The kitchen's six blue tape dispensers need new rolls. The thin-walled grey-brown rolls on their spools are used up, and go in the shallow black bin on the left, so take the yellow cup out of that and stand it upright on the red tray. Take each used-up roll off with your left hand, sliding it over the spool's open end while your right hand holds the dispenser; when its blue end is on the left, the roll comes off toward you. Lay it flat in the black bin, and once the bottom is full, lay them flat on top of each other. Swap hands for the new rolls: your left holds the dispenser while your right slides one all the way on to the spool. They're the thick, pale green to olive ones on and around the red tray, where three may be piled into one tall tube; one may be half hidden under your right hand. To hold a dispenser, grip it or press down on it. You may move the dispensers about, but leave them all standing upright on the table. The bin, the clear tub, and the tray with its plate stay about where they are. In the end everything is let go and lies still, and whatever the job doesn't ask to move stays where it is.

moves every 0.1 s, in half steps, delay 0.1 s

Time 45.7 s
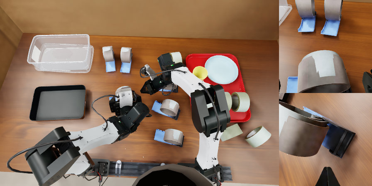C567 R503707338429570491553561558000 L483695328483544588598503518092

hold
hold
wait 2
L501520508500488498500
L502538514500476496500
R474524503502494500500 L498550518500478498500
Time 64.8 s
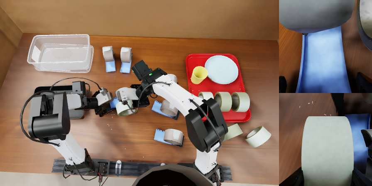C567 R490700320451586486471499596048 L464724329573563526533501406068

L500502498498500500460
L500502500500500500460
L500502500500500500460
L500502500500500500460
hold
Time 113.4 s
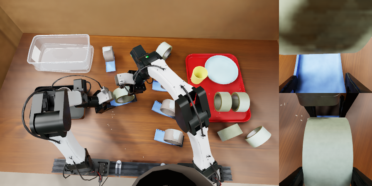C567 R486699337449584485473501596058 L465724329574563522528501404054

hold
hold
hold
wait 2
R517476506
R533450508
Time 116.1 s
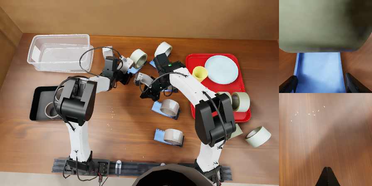C567 R503698327438577485519533592000 L488721375548566557577498437054

L541478592510470499490
L530478579512476499490
L510490553512482499490
L498500536510486501490
L495502523508490501490
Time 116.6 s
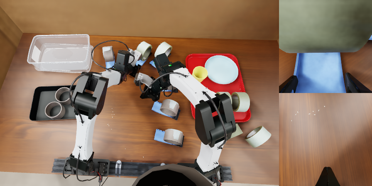C567 R503698327438577485519533592000 L496724387543565563584498445054

L494504519506492503490
L494502517506492503490
L494500515506492503490
L494500515504492503490
L494500513504492503490
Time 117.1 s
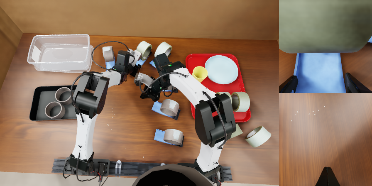C567 R503698327438577485519533592000 L496724388543564564584498446054

L494500513504492503490
L494500513504492503490
L493500511502494504525
L493500509502494502525
L495498507502496502521
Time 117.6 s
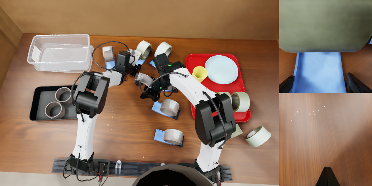C567 R503698327438577485519533592000 L496725389540564566585500448067

L498492504
L500492504
L502492502
L502492502
L502492502
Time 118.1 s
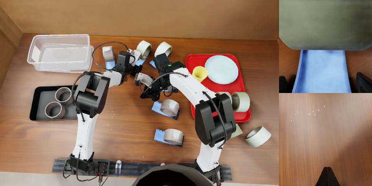C567 R503698327438577485519533592000 L495725389539564566586500449078

L490472487
L478450470
L468432455
L468414450504500498500
L456408451504492498494
L443418446504484498494
L421446445502464498500
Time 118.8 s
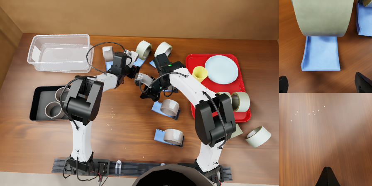C567 R503698327438577485519533592000 L490715380538564567587501450074

L401470450500444498500
L388484453500430498500
L379486452500422498500
L382482456502424498500
L387478461506426497500
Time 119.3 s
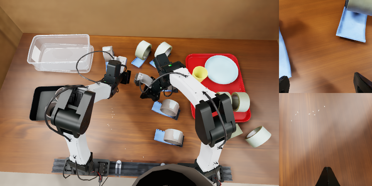C567 R503698327438577485519533592000 L475713370513565574598502481072

L407482477506440497500
L422490487506452497500
L447496498504472498500
L466504504502484498500
L480506502502492498500
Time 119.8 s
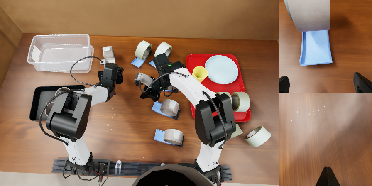C567 R503698327438577485519533592000 L462712368491563577599502510072

L486508500
L488506497
L488506497
L488506497
L487506495
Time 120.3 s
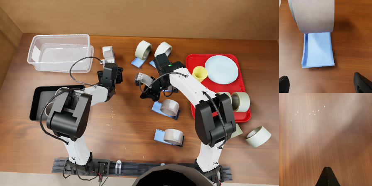C567 R503698327438577485519533592000 L462712369490563577599502511072

L490504497
L493504495
L497504494
L497504494
L498504496
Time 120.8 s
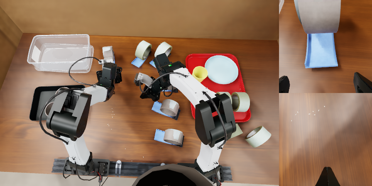C567 R503698327438577485519533592000 L460712369489563577599501513072

L500504496
L500502496
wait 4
L500520516
L498540532502498500500
L495552541
